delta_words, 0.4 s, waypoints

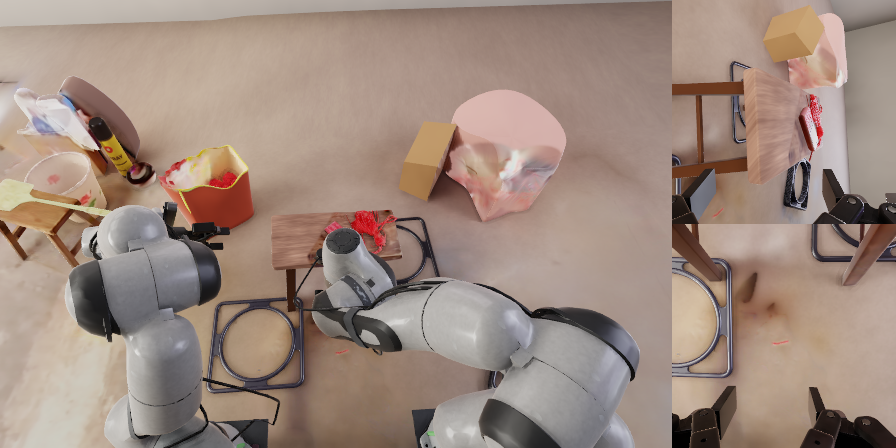R 16 1012 416, 1 100 1, 100 -2 8, 63. L -324 973 611, 87 41 29, 43 -90 -1, 88. Camera 1365, 0 83 56, 100 0 0

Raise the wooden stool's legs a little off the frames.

R left 93 down 144 away 8 tipnear 2 cw 1 open 1 L right 63 down 82 away 52 tipnear 2 cw 4 tipright 25
